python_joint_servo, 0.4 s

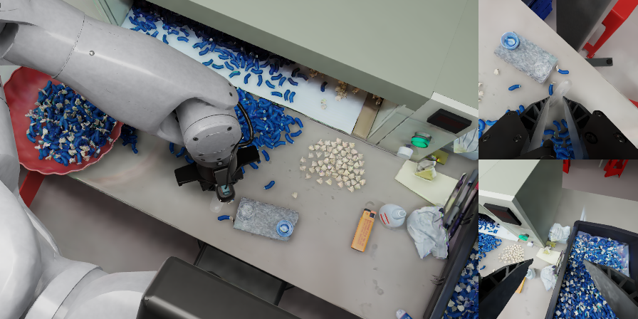R joints -44 13 18 -131 96 29 -18, 352 -303 243, 54 14 -83, 26 -97 0, 82. L joints 13 -45 37 -112 -3 17 -44, 210 109 48, -18 -17 -97, -69 73 0, 21. Camera 99 21 914, 19 9 -98, 43 -90 0
right.servo_j([-0.764, 0.230, 0.317, -2.287, 1.684, 0.513, -0.309])
right.gripper.move(0.082)
left.servo_j([0.222, -0.793, 0.639, -1.959, -0.046, 0.290, -0.766])
left.gripper.move(0.021)

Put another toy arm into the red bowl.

left.servo_j([0.262, -0.861, 0.621, -1.925, -0.057, 0.315, -0.749])
left.gripper.move(0.022)
